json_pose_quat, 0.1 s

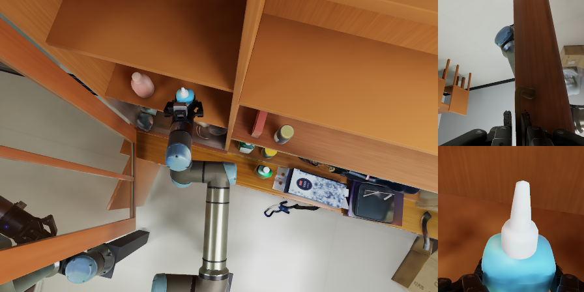R 775 -25 945, 82 18 -54, 22 -98 0, 60. L 197 212 1063, -42 -74 -53, 87 -49 0, 12. Camera 444 -223 1919, 18 4 -98, 22 -98 0
{"right": {"position": [0.775, -0.025, 0.945], "rotation": [0.052, -0.873, -0.096, -0.476], "gripper": 0.060}, "left": {"position": [0.197, 0.212, 1.063], "rotation": [0.245, 0.757, 0.439, -0.417], "gripper": 0.012}}

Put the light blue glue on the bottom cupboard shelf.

{"right": {"position": [0.775, -0.025, 0.951], "rotation": [0.052, -0.873, -0.096, -0.475], "gripper": 0.021}}
